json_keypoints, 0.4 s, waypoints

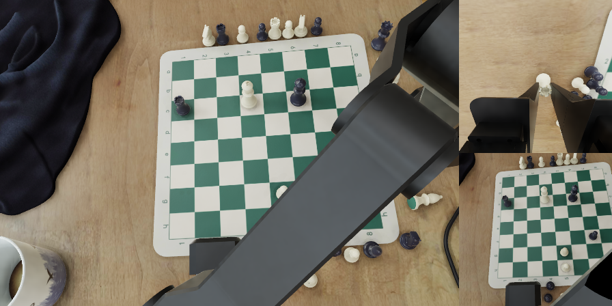R 277 237 48, 0 0 -100, 2 -100 0, 12. Camera 221 204 563, 9 -35 -93, -99 1 -10
{"arm": {"points": [276.4, 237.3, 167.9, 276.6, 253.2, 47.8, 277.3, 220.8, 47.9]}}

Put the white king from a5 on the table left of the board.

{"arm": {"points": [276.8, 235.3, 159.2, 276.4, 245.8, 39.3, 276.8, 225.8, 39.2]}}
